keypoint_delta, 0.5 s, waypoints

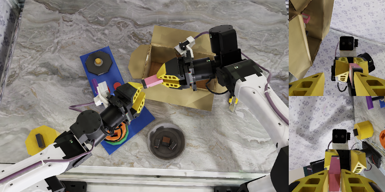R 30 670 303, -98 20 -10, 21 95 -21, 13. L -29 699 273, 69 8 72, -17 -95 26, 33. Camera 935, -2 94 35, 100 2 0

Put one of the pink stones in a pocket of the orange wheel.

R497504498504511492498486496 L489492490498482503504513495
